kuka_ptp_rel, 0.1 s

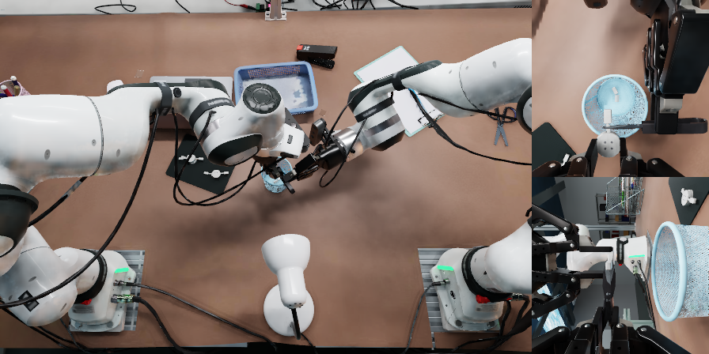R joints 4 38 32 -128 84 108 -71, 247 -15 156, -49 87 0, -1 0 -100, 14. L joints -45 11 -15 -124 3 135 -3, 280 42 163, 0 -1 -100, -86 -52 0, 27. Camera -46 29 1028, 32 2 -95, -1 -100 -2

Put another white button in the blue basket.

R: PTP_REL {A1 -0.01, A2 0.05, A3 -0.04, A4 0.11, A5 -0.07, A6 -0.02, A7 0.07}
R: GRIP(8.2)
L: PTP_REL {A1 -0.03, A2 0.27, A3 0.00, A4 0.47, A5 0.07, A6 -0.18, A7 -0.06}
L: GRIP(0.4)
